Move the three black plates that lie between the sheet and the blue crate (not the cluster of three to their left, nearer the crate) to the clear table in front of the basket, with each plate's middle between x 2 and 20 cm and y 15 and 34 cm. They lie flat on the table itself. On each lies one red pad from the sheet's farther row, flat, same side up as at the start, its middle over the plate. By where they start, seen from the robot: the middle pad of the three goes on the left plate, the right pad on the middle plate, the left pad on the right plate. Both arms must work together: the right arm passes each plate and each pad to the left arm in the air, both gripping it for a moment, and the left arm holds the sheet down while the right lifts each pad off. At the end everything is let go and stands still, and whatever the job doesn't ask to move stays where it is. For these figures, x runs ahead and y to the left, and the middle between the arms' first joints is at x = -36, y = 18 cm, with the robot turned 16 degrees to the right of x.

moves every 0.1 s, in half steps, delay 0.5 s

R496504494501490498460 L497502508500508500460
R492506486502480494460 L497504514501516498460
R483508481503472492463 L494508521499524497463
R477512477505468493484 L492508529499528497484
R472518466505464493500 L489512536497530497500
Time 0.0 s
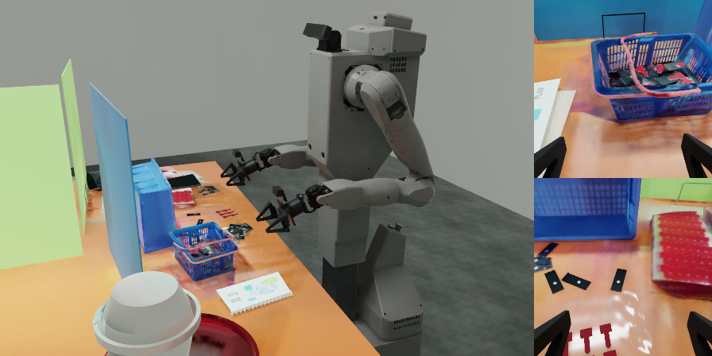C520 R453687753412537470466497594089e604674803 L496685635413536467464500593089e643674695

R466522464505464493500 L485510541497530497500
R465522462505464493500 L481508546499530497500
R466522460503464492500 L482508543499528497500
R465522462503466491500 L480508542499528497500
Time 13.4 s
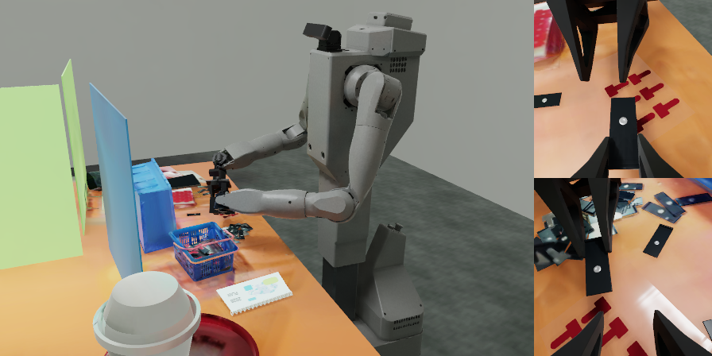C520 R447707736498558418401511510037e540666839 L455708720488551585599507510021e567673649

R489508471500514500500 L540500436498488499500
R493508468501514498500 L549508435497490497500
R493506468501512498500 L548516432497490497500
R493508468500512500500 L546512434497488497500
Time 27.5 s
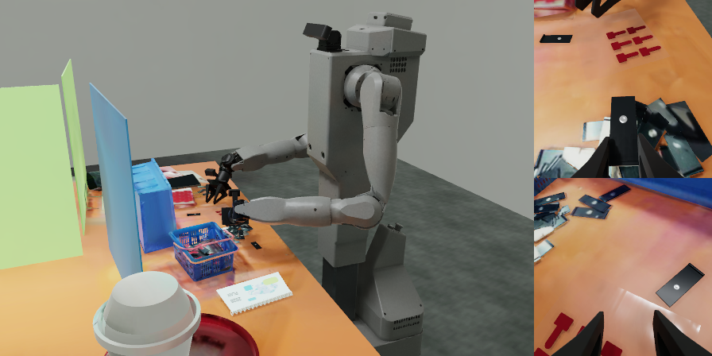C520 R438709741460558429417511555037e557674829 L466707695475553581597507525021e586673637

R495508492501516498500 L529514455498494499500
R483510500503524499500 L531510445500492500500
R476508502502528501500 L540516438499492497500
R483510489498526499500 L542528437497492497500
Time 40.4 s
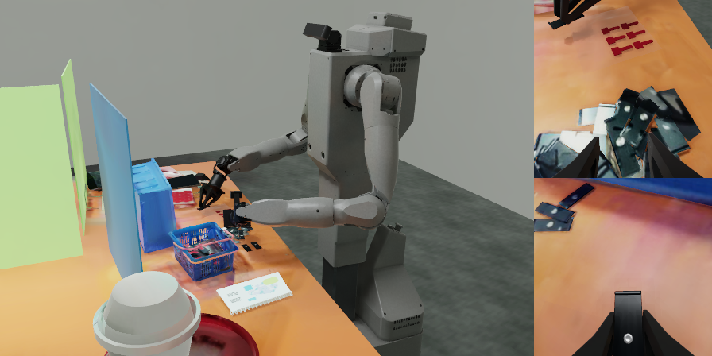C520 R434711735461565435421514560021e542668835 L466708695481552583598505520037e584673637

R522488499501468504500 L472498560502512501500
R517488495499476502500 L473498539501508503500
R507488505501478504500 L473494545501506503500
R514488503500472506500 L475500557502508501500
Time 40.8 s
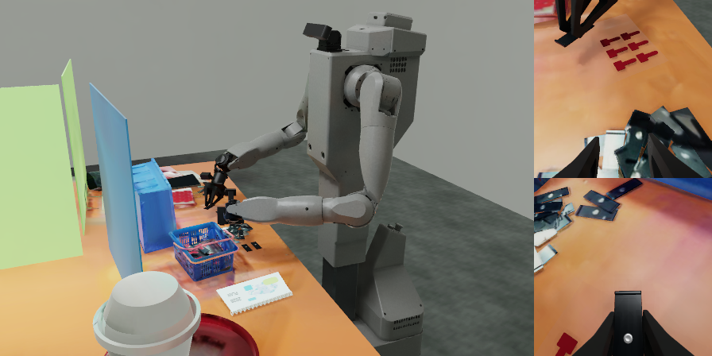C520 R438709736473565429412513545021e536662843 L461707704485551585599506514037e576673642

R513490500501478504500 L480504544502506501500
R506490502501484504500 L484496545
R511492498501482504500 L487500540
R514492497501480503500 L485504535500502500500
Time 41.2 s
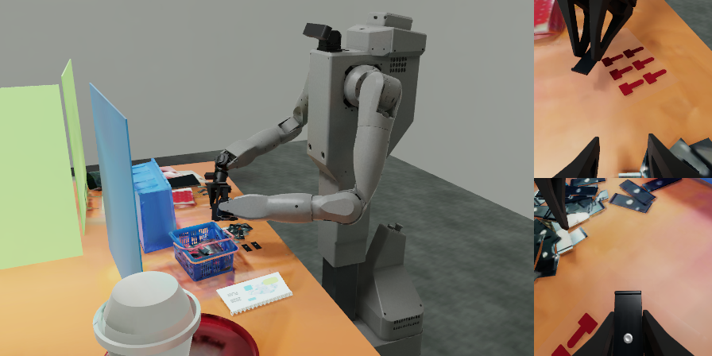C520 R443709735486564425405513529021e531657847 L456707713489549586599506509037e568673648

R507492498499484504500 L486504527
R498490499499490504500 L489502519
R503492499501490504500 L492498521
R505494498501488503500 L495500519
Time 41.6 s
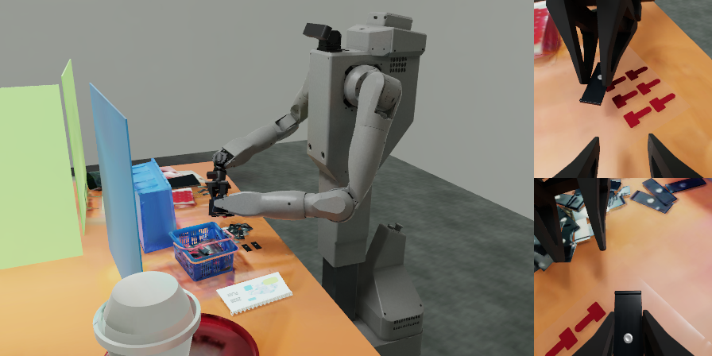C520 R447709735497565424402512514021e527654849 L453707723492548588600507505037e564673653

R503492497499488502500 L496504516
R499492497499490504500 L495504515
R501492496499490504500 L495504515
R501494496499494504500 L495502513
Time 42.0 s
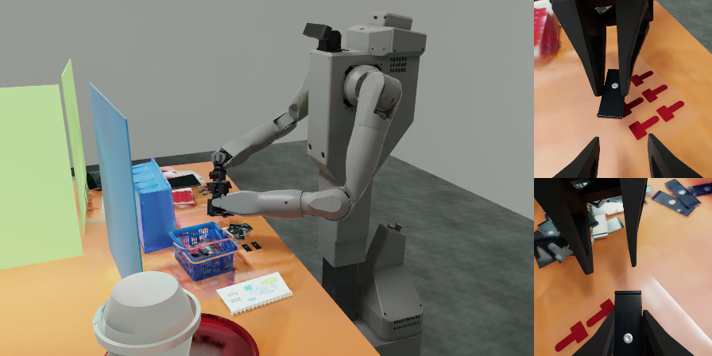C520 R449709735504565424401512505021e525652849 L452708726493548587600506505037e562673656

R497494497 L497500508
R496494499
R499494497
R499494497
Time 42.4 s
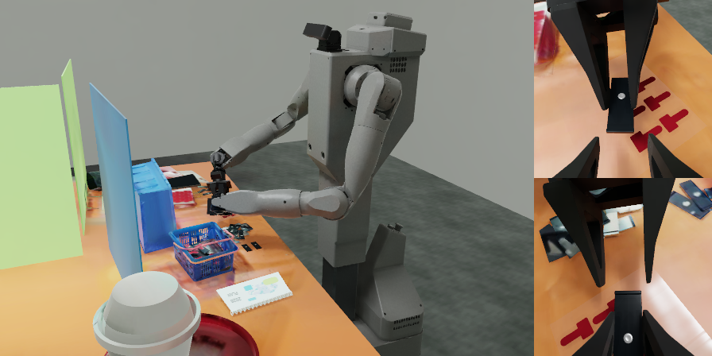C520 R451709735510565424401512498021e523651849 L451709729493548587600506505037e561674657

R499496497
hold
hold
hold
hold
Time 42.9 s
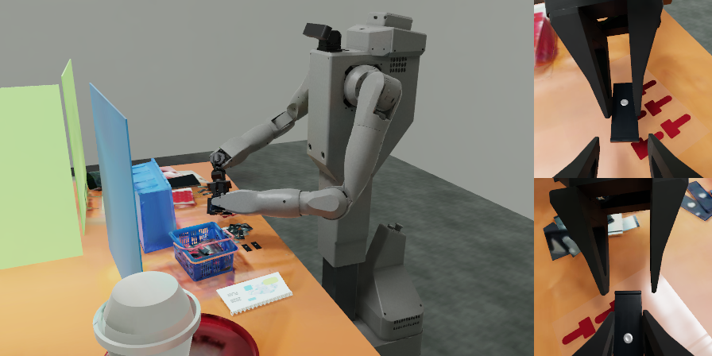C520 R451709735510565424401511497021e523651849 L451709730493548587600506505037e560674658

L501500504
L501500509
L502502513
L503504516
L503502510
L503502503498500499479
L502502501498500499479
L503502499500500500490
L503502499
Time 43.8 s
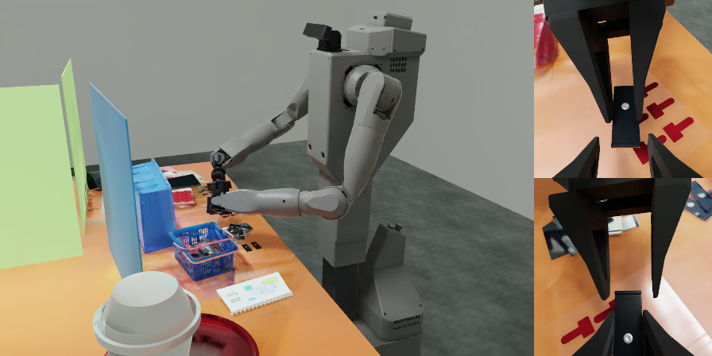C520 R451709735510565424401511497021e523651849 L451709732493548587600507505037e560674659

hold
hold
L500500500500500500506
hold
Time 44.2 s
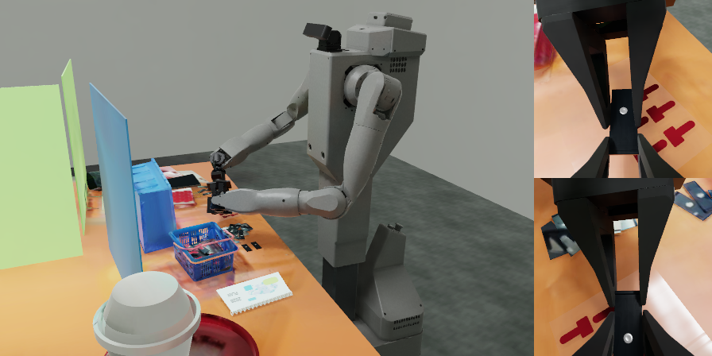C520 R451709735509565424401511497021e523651849 L451710732493549587600507505021e560674659

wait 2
R501500503500500500511
R501500504500500500511
R500500506501508498508 L505498485
R500500506499518497500 L509496469
R505500510498526495500 L523494453498496499500
R516508514498530493500 L535496434498490499500
R519512511500520494500 L530502447499492497500
R524516511500516494500 L539510452499494497500
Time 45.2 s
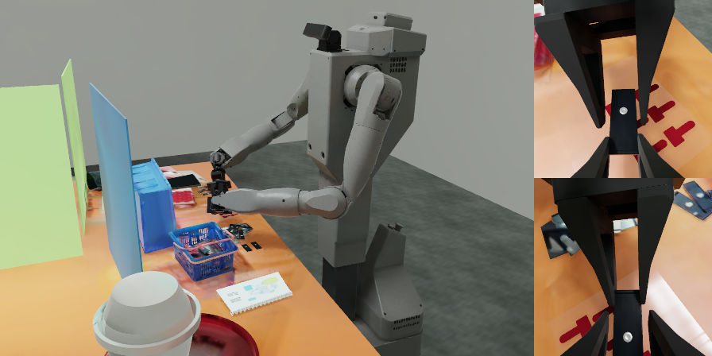C520 R450708735508565424401510498031e524651850 L451710732493549587600507504021e561674658

R516508510499520496500 L541504447497492497500
R513504511499524496500 L548494443498490499500
R520510503498512495500 L535502464498494499500
R522514499498512495496 L537510458499494497500
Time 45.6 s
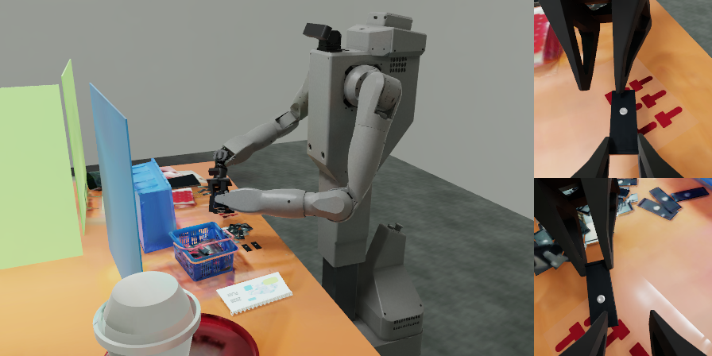C520 R449706737494563423402511517031e530652852 L455707722488550586599508509021e567674653

R515512501498518495500 L541506447499490497500
R518514502498522495500 L549498441498490499500
R520512499498514495500 L541508464
R520514497498514495500 L540512461497494497500
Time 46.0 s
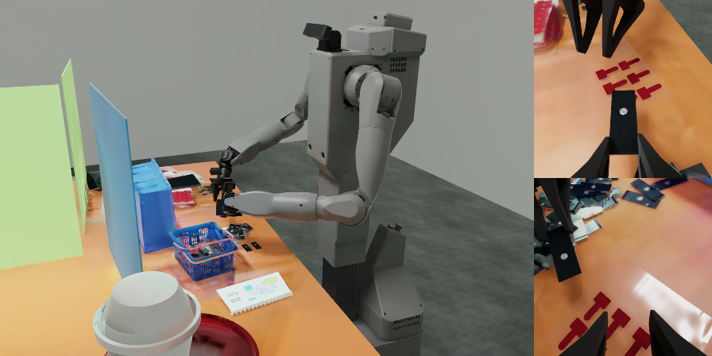C520 R449707740485563424405513529031e536653854 L462707714484551585599508513021e577675647

R513514498499520496500 L541504451499490497500
R516512497498522495500 L552500445500490500500
R519512494498512495500 L541510464499494497500
R518514496498514495500 L542516462497494497500
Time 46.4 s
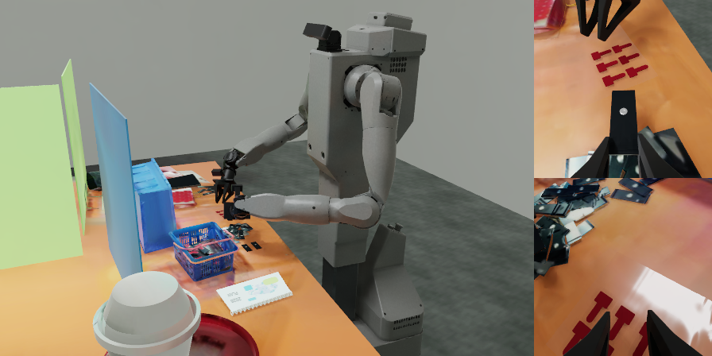C520 R451709740477562425410515541028e542656853 L469707704480552583598508519021e587675641

R511514500498520495500 L544508454498492499500
R514514497496522494500 L553506449498490499500
R517514494498514495500e541522475 L539510469499494497500
R517514494498514495500e542522473 L543518464499494496500
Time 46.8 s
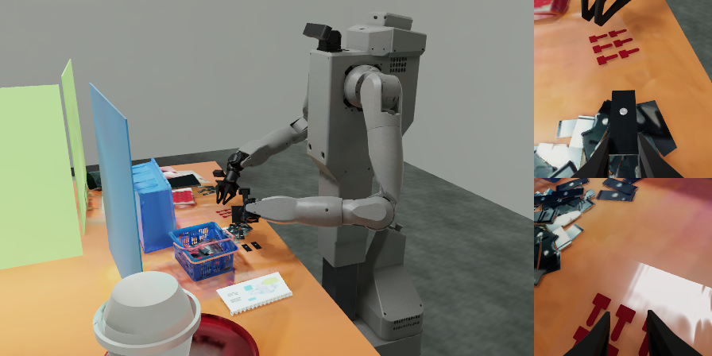C520 R452710740469562428416517551028e549659850 L476707695475553581597507525021e597674636

R511514498497520497500 L544512454499492497500
R510514497497524497500 L555512450498490499500
R515512493498512495500 L543512469
R513510494498512495500 L543524471499496497500
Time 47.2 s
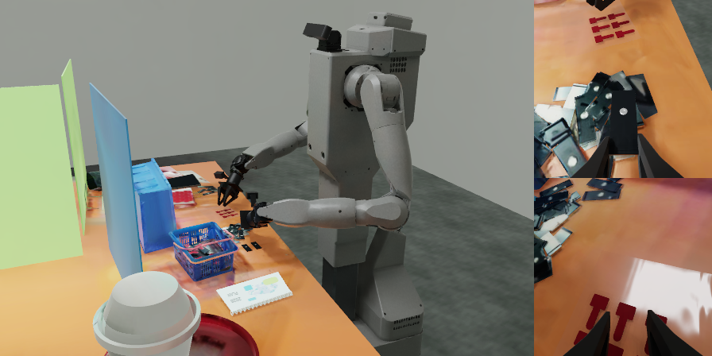C520 R452712740460562432424519562028e556663846 L484709686471554579595507530021e607672632

R507508498499516497500 L537522469499494497500
R506510502499516497500 L534520470501494498500
R513512494497512497500 L533518474501494498500
R511510498497510497500 L529518479
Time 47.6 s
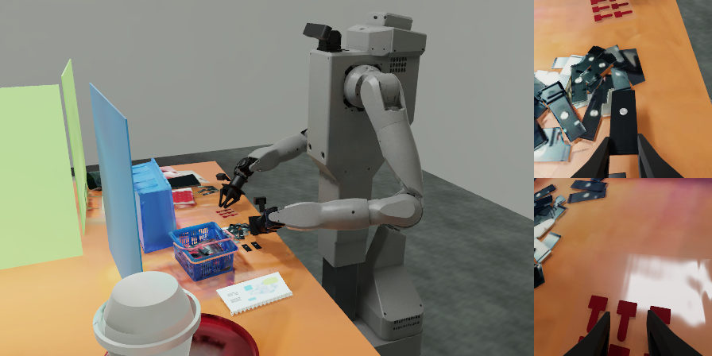C520 R453714740452562437433521571028e563667841 L491710678466555576593507536021e616669629

R509506499499506497500 L519510490
R507506498499506497500 L511510493500498500500
R502504501499508497500 L507512492
R504506499499508497500 L509516493
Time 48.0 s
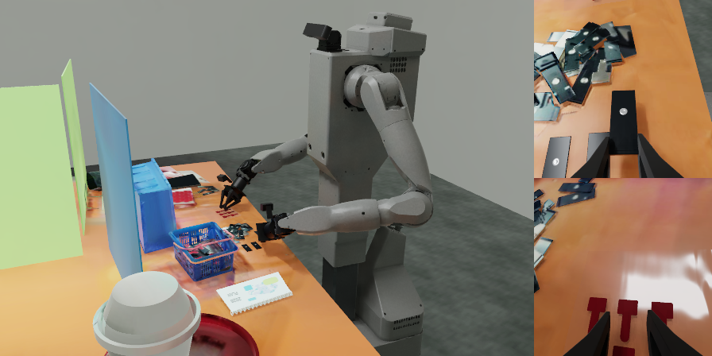C520 R453715740447562442440521577028e568670837 L496714673463555575591507540021e623667627

R507506498499506497500 L510518495499498497500
R506506500499506497500 L509518493
R506504502499508497500 L509516493
R506504502499506497500 L507514492
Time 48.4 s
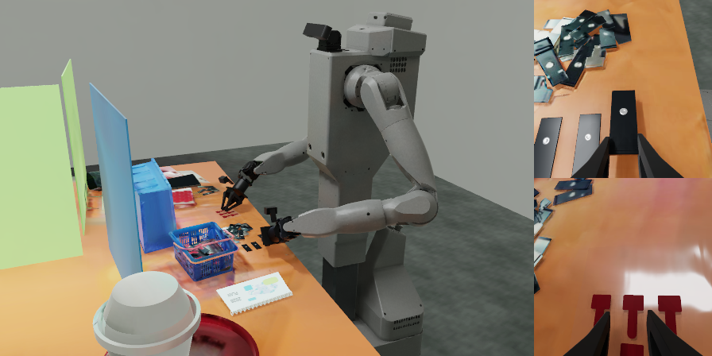C520 R453716740445562444444522580028e571671834 L498715671462555574591508541021e626665627

R507504498e504498501 L506510496
R506504500 L504504499
R504502501 L503502499
R504502501 L503504499
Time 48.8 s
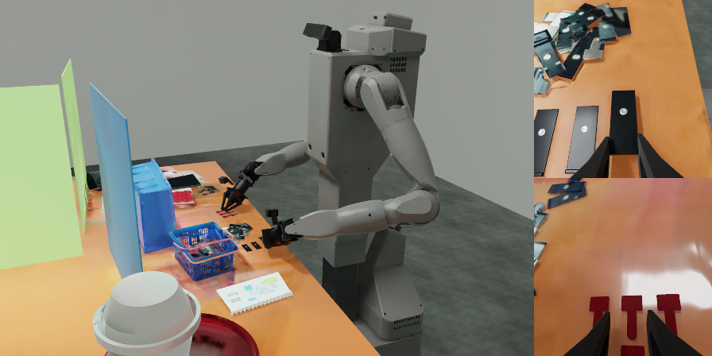C520 R453717740443562446448523582028e573672832 L499718670462556574591507542021e627665627

hold
hold
hold
L502498501500498500514
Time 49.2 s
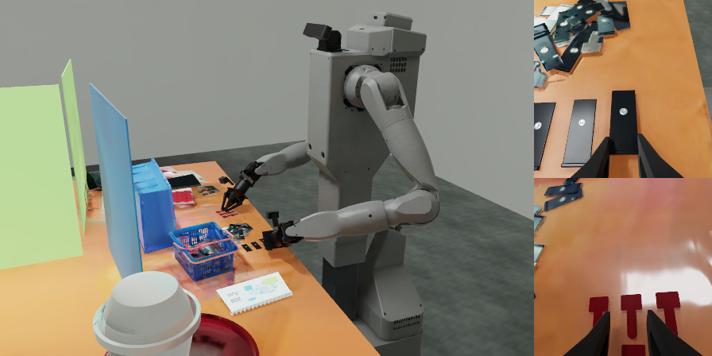C520 R454717740442562447449524583028e574673831 L500719669462556574591507542021e627665627

L500496500500498500510
L502490501500500500505
L499482502
L494472504
L494466506498500499500
L477458523
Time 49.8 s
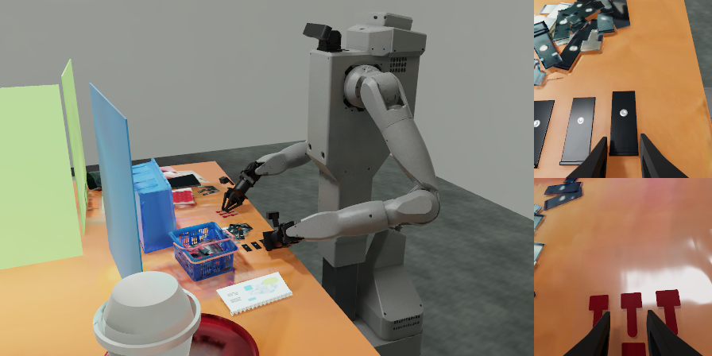C520 R454717740443562447449524583028e574673831 L500720669461556573590506543032e627665627

L460452539496500501500
L448462549497500501507
L436462553499502504507
L440470553
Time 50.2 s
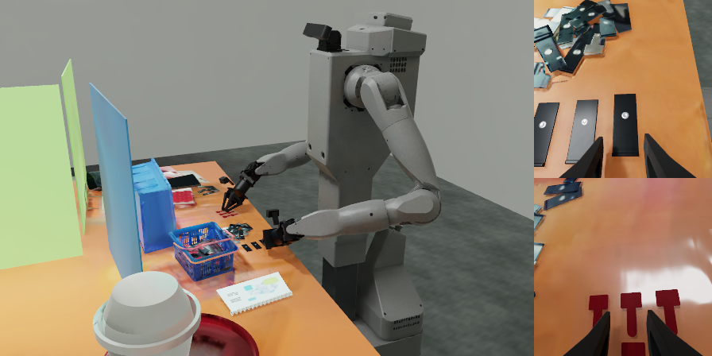C520 R454717740443562447449524583028e574673831 L500716669461557573590507543031e627665627

L441476551497500501500
L440482553
L441482551
L441486551499500502500
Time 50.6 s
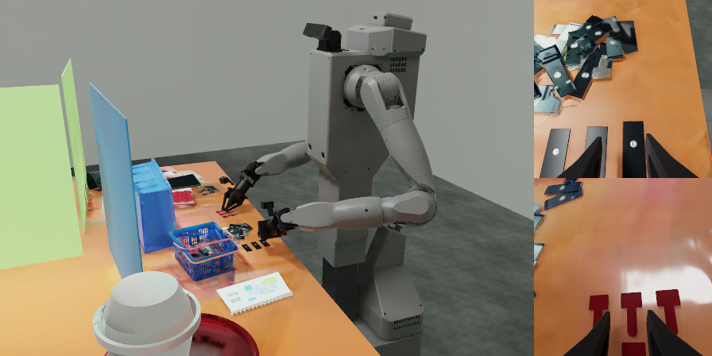C520 R454717740443562447449524583028e574673831 L493710676462559571590507543037e622667628

L439490550497498501500
L439490550
L438488552499500502500
L440492553497500501500
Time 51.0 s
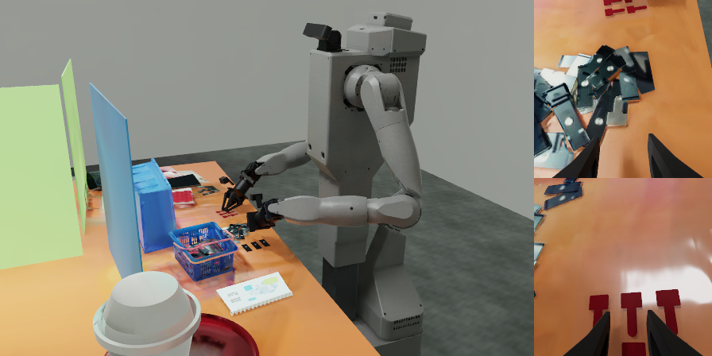C520 R454717740443562447449524583028e574673831 L483708687462560570590507543037e611672633

L442494549
L441494551497500501500
L438498552
L440496553
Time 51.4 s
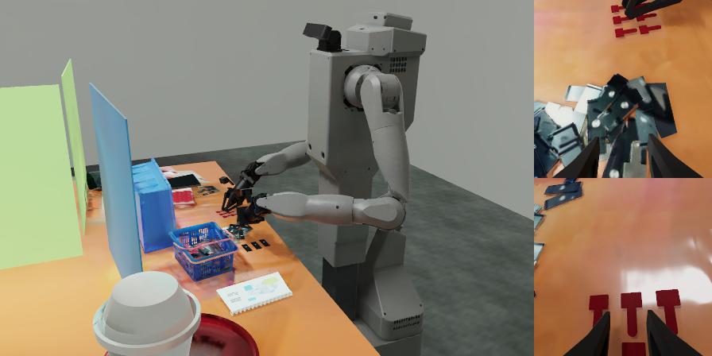C520 R454717740443562447449524583028e574673831 L473708696463562569590507542037e601675639

L440496553499498502500
L442500553
L445502552498500499500
L445504550
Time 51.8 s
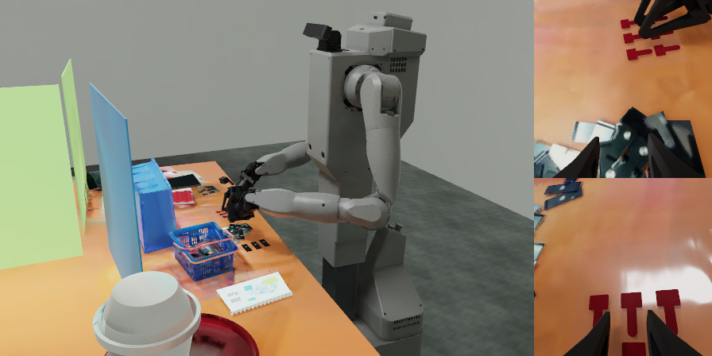C520 R454717740443562447449524583028e574673831 L463709706463564568590508542037e590677646

L450504544497500501500
L458504538
L468502531
L472500524
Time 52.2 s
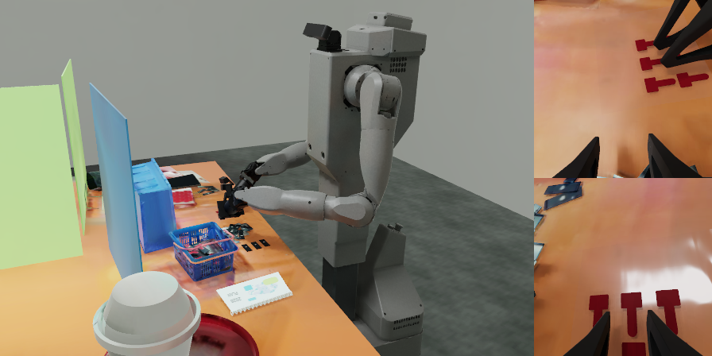C520 R454717740443562447449524583028e574673831 L453711716463565567590508543037e579678653

L478502520497500501500
L483502517
L486502514
L487502512
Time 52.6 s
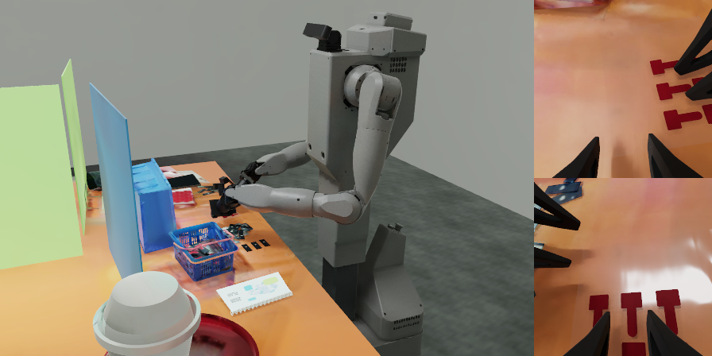C520 R454717740443562447449524583028e574673831 L446714723463566566590508543037e571678659

L485502512
L484502513
L487498512
L493496508
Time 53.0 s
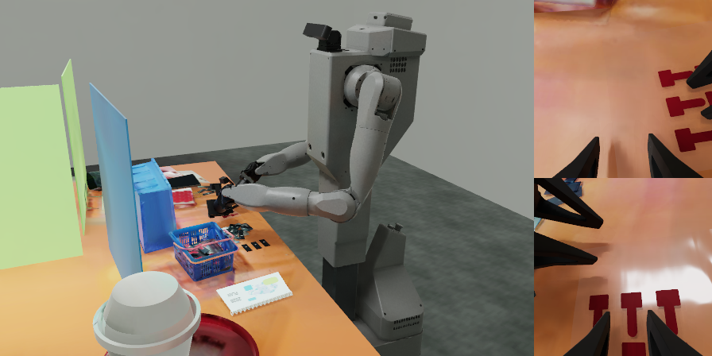C520 R454717740443562447449524583028e574673831 L443715726463566565590509543037e568677661

L494494504
L495494502
L495494502
L495494502
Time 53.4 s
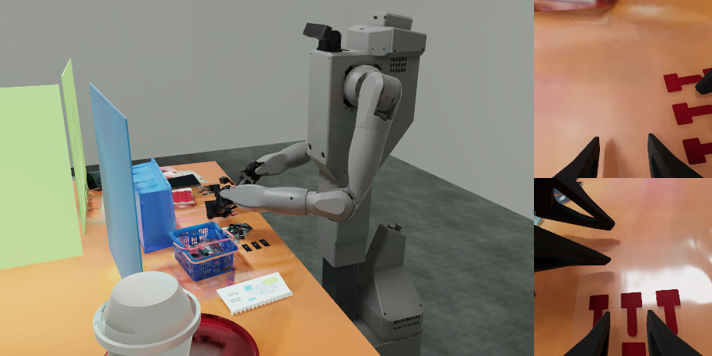C520 R454717740443562447449524583028e574673831 L442717727463566565590508543037e567677663

L495496502
hold
hold
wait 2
R501506498500498500500 L503512497
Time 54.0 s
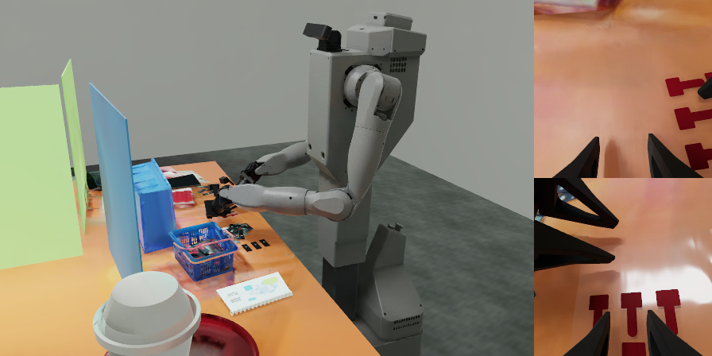C520 R454717740443562447449524583028e574673831 L441716728463566565590509543037e566677663

R503510497500496500500 L506522494
R503510499500494500500 L509526493
R498506499 L508522495
R497508501501496503500 L506520496
R498504499 L506514496
R498508499 L505510498
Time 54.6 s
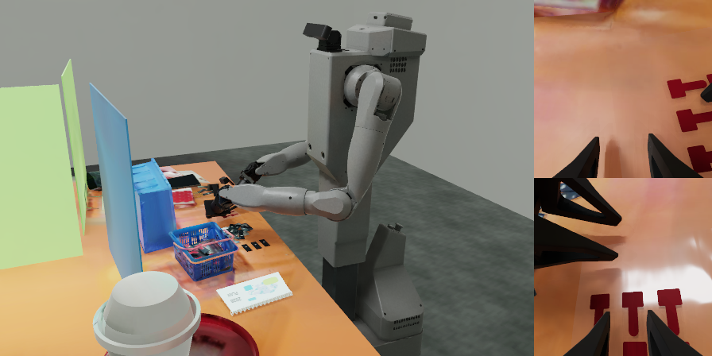C520 R455717739443562446448525582028e574672831 L440717728462566565590510543037e566677664

R495512502 L504506499
R495516502 L506506500
R497516503 L507506498
R499514502503500499479 L507506498
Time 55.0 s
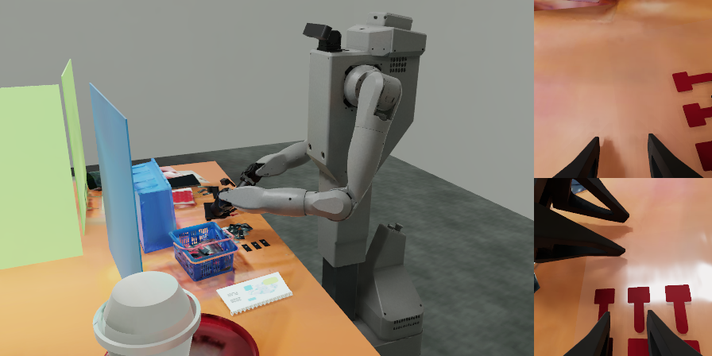C520 R456719738445562444446525580028e573672833 L440719727462566565590510543037e566677664

R499512504503500497479 L504504499
R503512499499498496492 L506504502
R504510499 L504502501
R503508499 L504502501
